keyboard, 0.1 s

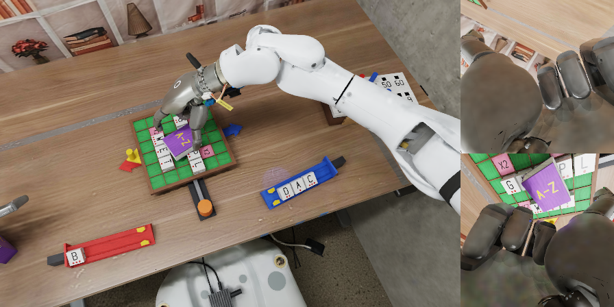R -109 643 364, 4 99 -15, 84 -12 -53, 91, tips -77 -113 230, -74 -222 229, -30 -138 133, -6 -138 135, 8 -150 123. L -470 645 219, 53 63 57, -81 18 56, 94, tips -80 113 220, -84 227 218, -35 150 122, -17 156 123, 5 158 114. Camera 783, 0 90 44, 100 0 0

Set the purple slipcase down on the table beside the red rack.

R> a1 f1 w1 i1 q2 z3 L> a11 s12 k1 j2
